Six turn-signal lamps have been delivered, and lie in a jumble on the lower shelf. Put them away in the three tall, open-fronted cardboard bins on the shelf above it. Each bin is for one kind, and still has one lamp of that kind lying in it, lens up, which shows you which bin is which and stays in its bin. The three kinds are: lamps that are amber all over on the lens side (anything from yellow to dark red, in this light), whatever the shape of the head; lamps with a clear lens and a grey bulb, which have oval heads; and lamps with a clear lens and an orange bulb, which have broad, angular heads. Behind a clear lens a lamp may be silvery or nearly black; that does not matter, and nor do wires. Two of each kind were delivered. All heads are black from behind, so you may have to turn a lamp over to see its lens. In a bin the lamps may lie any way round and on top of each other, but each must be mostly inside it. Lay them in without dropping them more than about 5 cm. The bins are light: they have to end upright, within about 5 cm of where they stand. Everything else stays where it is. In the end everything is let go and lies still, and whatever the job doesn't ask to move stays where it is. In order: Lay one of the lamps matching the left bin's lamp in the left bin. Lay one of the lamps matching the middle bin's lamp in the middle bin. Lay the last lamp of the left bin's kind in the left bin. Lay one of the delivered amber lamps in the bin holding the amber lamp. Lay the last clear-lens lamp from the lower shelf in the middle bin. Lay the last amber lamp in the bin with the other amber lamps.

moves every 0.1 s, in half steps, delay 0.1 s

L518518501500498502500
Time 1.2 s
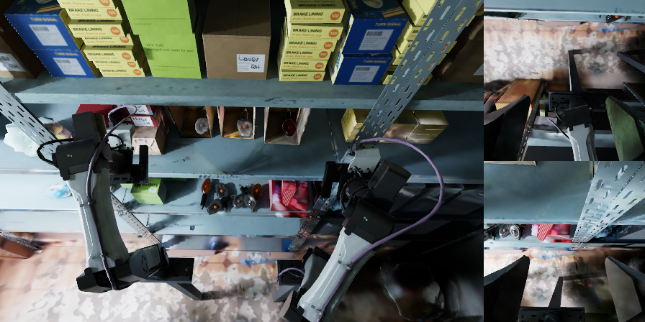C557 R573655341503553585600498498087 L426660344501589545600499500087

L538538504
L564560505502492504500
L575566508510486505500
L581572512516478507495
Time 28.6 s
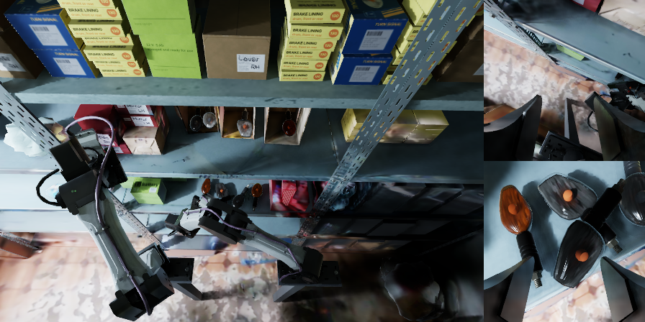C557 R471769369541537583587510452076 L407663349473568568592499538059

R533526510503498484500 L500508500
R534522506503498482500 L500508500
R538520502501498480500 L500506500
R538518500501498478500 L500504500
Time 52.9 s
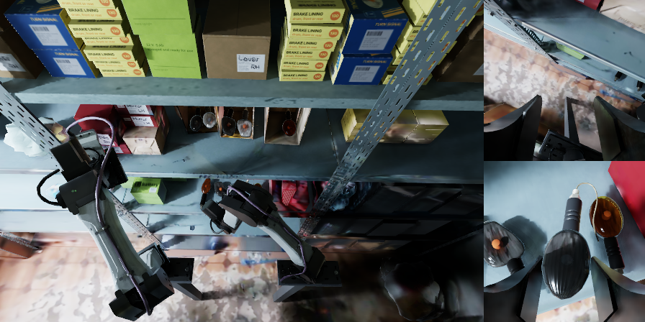C557 R502761376532535588594495467053 L407664348473568568592498538059

R498472500
R496474502
R494474502504502504490
R494474502504502504490
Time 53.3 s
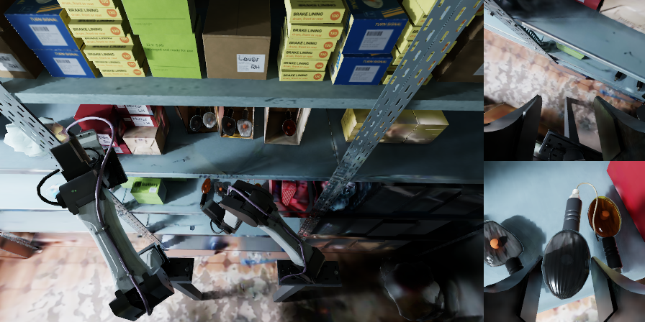C557 R502761375533535588594494467053 L407664348473568568592498538059

R494474502506502504490
R492474504506502504490
R492472504506502506490
R492472506506502506490
R492472504506502506490
R492472504506502506490
R492472504506502506490
R492472506506502506490
R492472504506502506490
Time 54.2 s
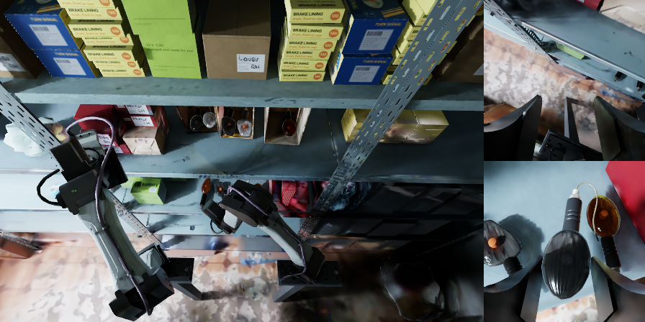C557 R502760375533535588594494467053 L407664348473568568592498538059

R494476504506502504490
R498482502
R500484502
R500484502
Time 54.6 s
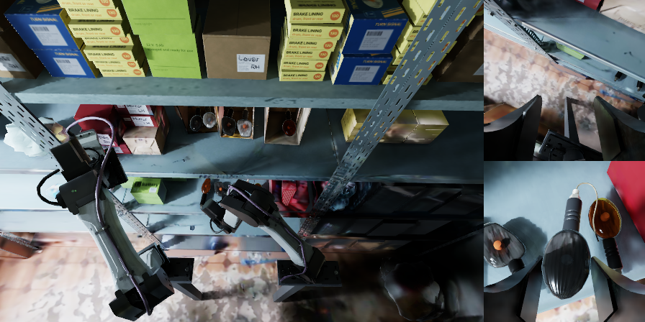C557 R502759376532535588594495467053 L407664348473568568592498538059

R500484502
R500484502
R491466484504496502490
R482448465504492502490
R471424437504484500490
R458412420504476500490
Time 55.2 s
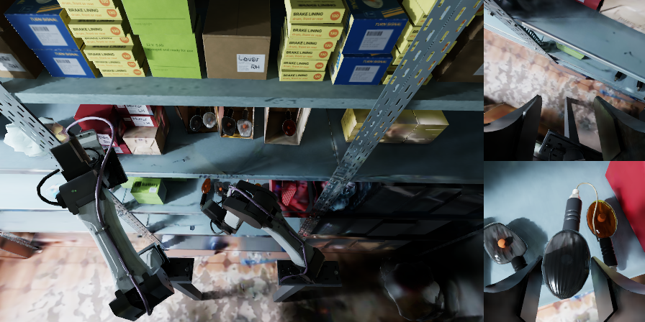C557 R500753371528534590596497471053 L407664348473568568592498538059

R459406408502472500490
R465406406502472498490
R471406407502472496490
R473406407502472496490
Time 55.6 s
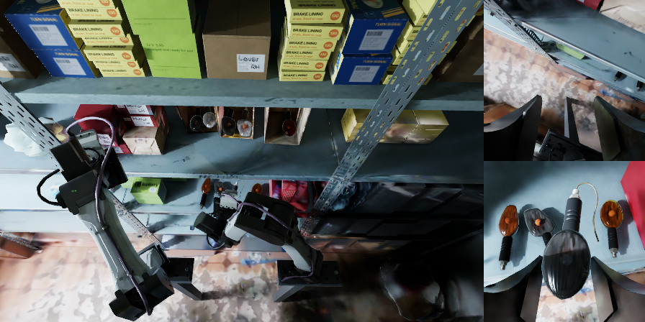C557 R491735356510533594599502488053 L407664348473568568592498538059

R477406409502470494490
R480406411502470494490
R482404415504470492490
R482402419503470490490
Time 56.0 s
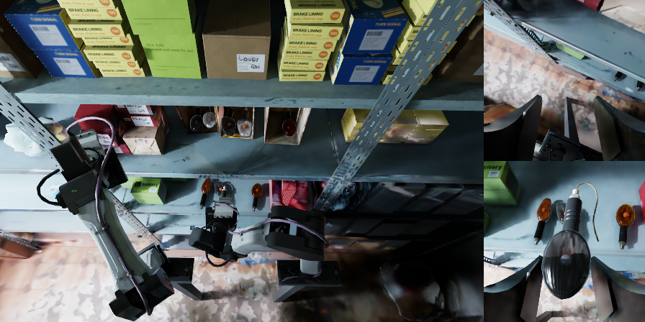C557 R484715339489532594599507509053 L407664348473568568592498538059

R480396427503472490490
R475384435505472490490
R466368458508476492490
R465362474508480492490
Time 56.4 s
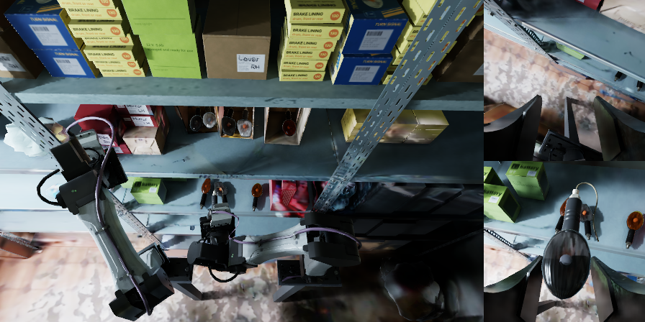C557 R480696329475530592597509523053 L407664348473568568592498538059

R468372508507488488490
R471386527505494484490
R473408559501498478490
R474426587495500472490
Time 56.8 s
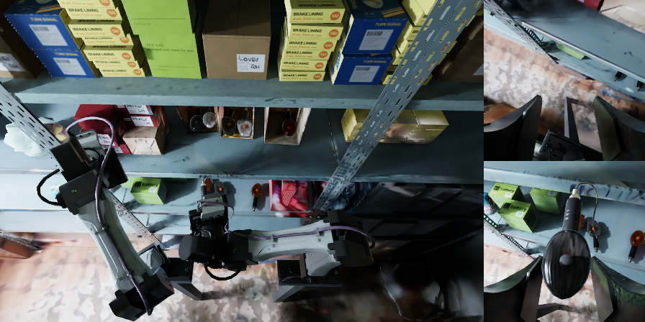C557 R476678333474527593597507525053 L407664348473568568592498538059

R471452608491500470490
R464476612486496467490
R458494616484494469490
R454494620485492475490
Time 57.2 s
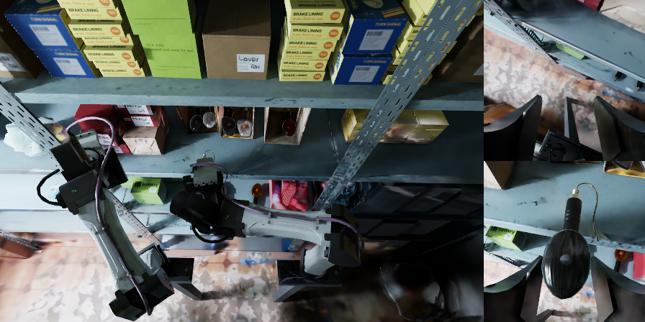C557 R474668355486534593599498516053 L407664348473568568592498538059

R454492626487492483490
R456492630489492489490
R453496637494490494490
R449500641496488498490
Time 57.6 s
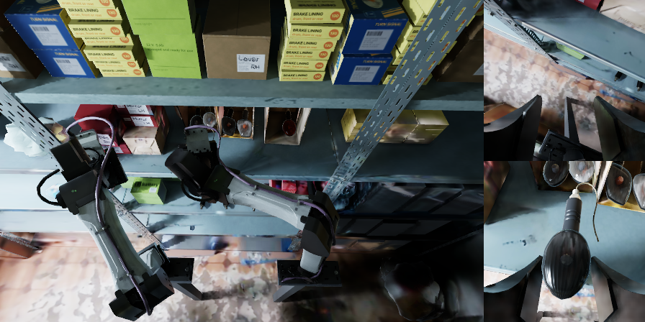C557 R473665378492538592599494511053 L407664348473568568592498538059

R449506643496484498490
R447508645498484500490
R451512637498482502490
R454520626498484500490
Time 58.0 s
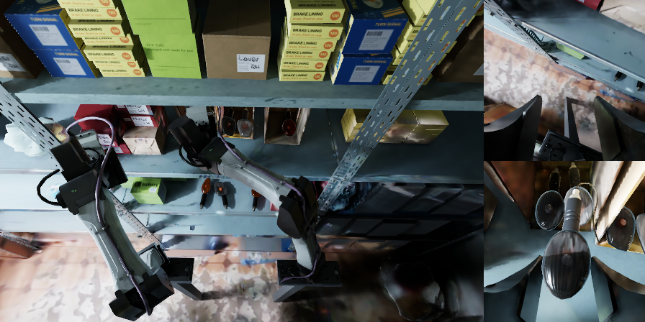C557 R471666398493539592599493511053 L407664348473568568592498538059

R455530606502486504490
R456538590506488508490
R461542562508490510490
R458530548513494513490
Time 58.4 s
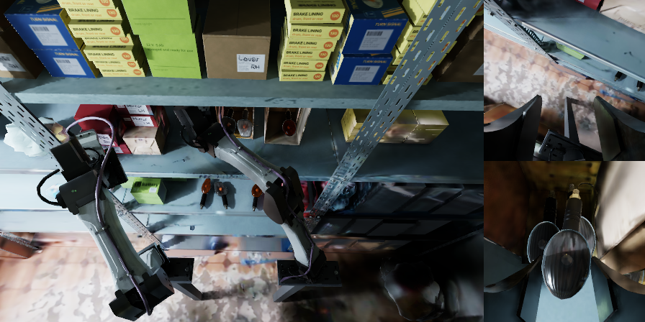C557 R470672411493541591599492511053 L407664348473568568592498538059

R460516536513492513490
R461514528511492511490
R465514526508492510490
R467514524506492508490
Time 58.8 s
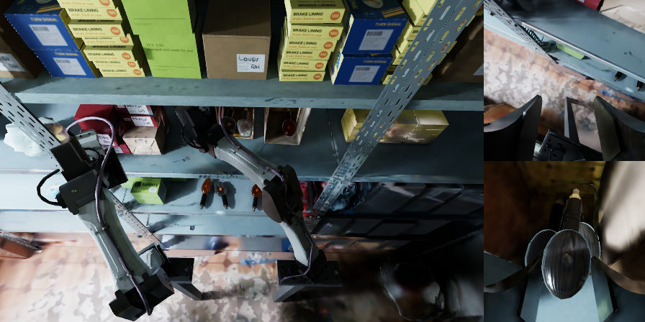C557 R469672412492538592599495510053 L407664348473568568592498538059

R467514522506492508490
R469514522506492506490
R469514522506492506490
R469514522506492506490
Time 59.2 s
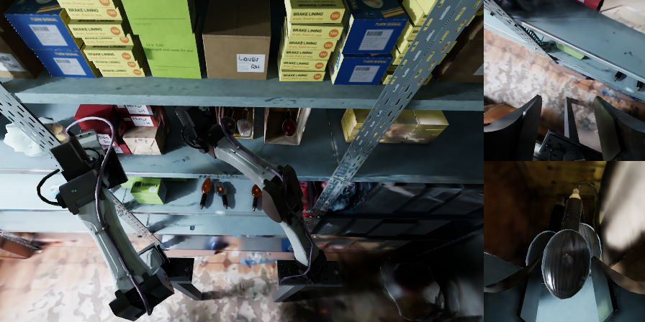C557 R469672412492537592599495510053 L407664348473568568592498538059

R469514522506492506490
R469516522506492506490
R469516522506492506490
R469516520504492506490
R471514519504492506490
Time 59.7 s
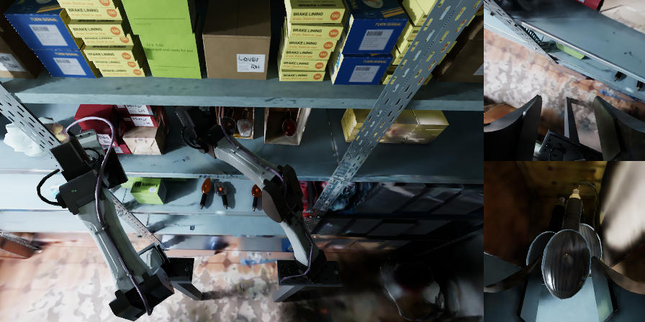C557 R469672413492537593599496510053 L407664348473568568592498538059

R471514519504492506490
R471514519504492506490
R469514520504492506490
R469514520504492506490
R471514519504492504490
R473514517504492504490
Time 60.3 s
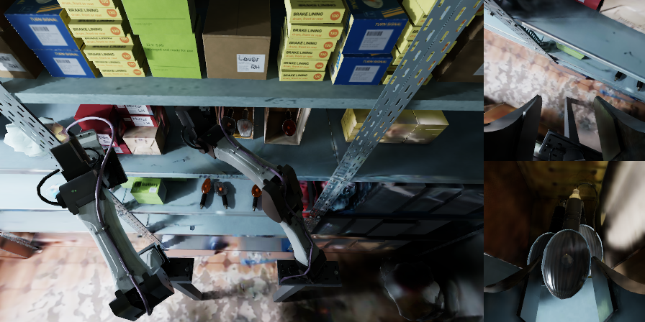C557 R469672413492536593599496510053 L407664348473568568592498538059

R473514517504492504490
R473514517504492504490
R475514517504492504490
R475514517502492504490
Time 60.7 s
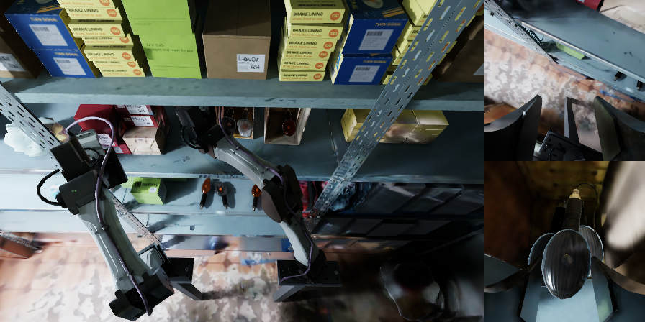C557 R469672413492536593599496511053 L407664348473568568592498538059

R475514515502492504490
R475516515502494504490
R475518519502494504490
R473522521502494504490
R471524525502494504490
R471528527502494504490
R473528525502494502514
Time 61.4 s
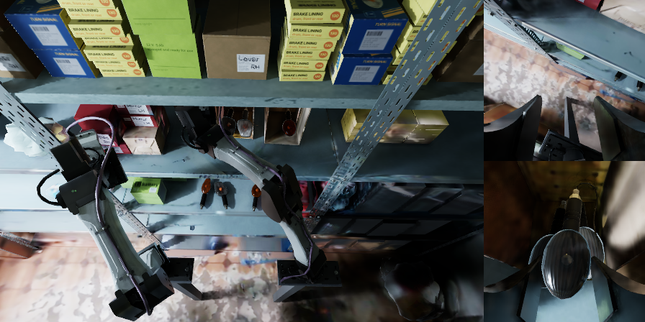C557 R468672414492535593599497510053 L407664348473568568592498538059

R475528521500494502511
R475528517500492500510
R477522517500492502500
R477514515502492502500
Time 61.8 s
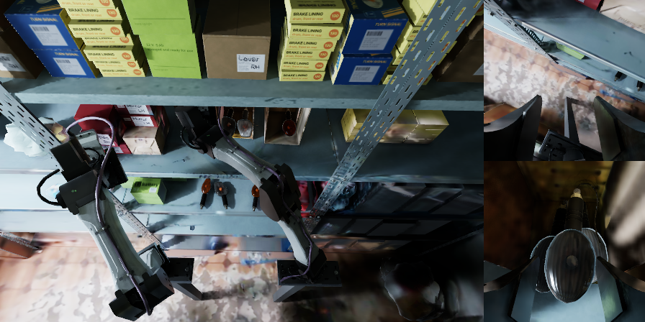C557 R468674415492535593599496510064 L407664348473568568592498538059

R477512515502492502500
R477512515502494502500
R477512515502494504500
R477502517502494504500
R477492517502494504500
R479480511502494504500
R482478501498494500500
R487474481496494498500
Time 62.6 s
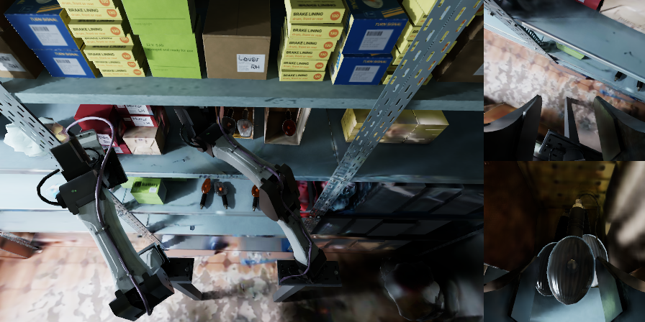C557 R467668415491533594599499510064 L407664348473568568592498538059

R490468464496494498500
R497482434496494496500
R501478404
R508480371502498500500
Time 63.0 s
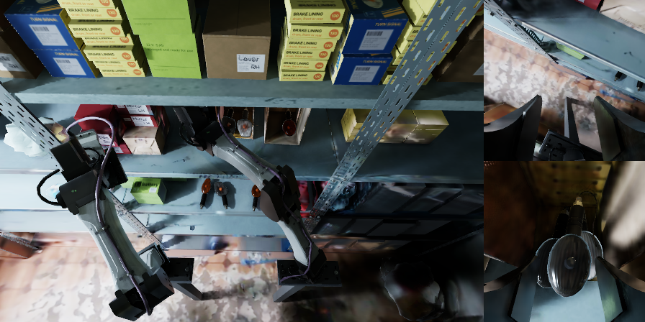C557 R468669409491537592599494512064 L407664348473568568592498538059

R511478363506504506500
R519490365510508507500
R522502373510510509500
R530512378512512509500
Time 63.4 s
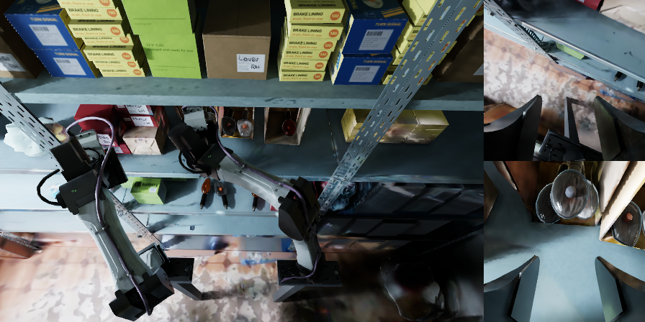C557 R472671384493538592599489512064 L407664348473568568592498538059

R532514382515512511500
R538524386517512513495
R541530390517512513495
R543546406515512515494
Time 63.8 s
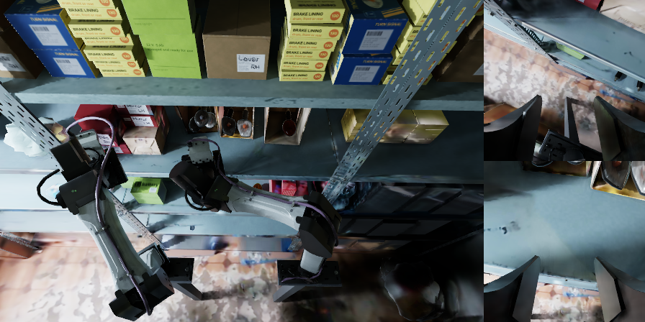C557 R478679363495534594599486510060 L407664348473568568592498538059

R544562420515512515500
R549584447511514515495
R548598468509514518500
R546606490507516518494
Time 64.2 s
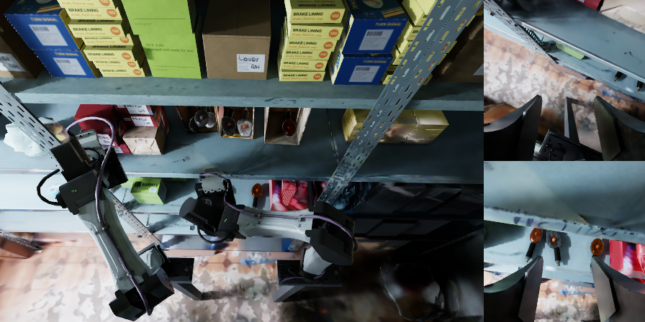C557 R488694352499531595599485506054 L407664348473568568592498538059

R540610502507516520500
R535612512505516522495
R535624518505518518500
R541628526503520516500
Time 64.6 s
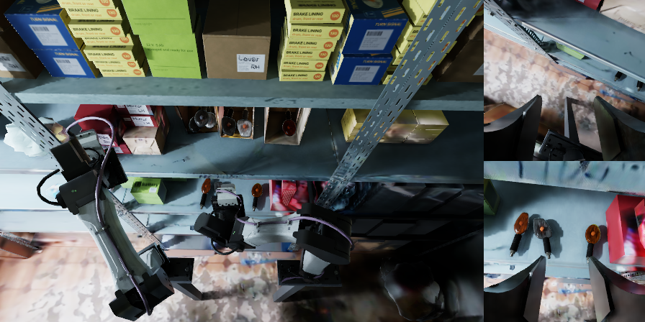C557 R497714351504531595599488499048 L407664348473568568592498538059

R542626532503520516500
R544622540501522518500
R542620544501522518500
R541616552497520520500
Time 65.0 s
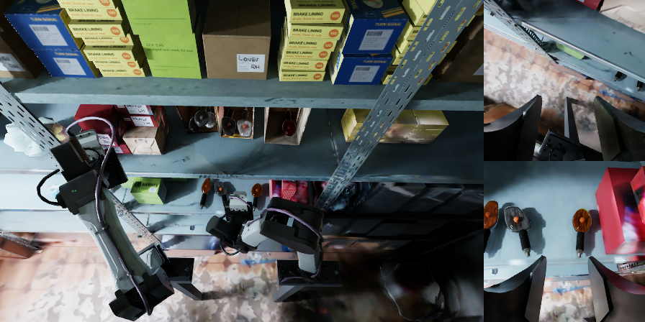C557 R509737357518532593598488485048 L407664348473568568592498538059

R537616558493518520500
R531604559491514520500
R521592557491508518500
R502572550493502516500
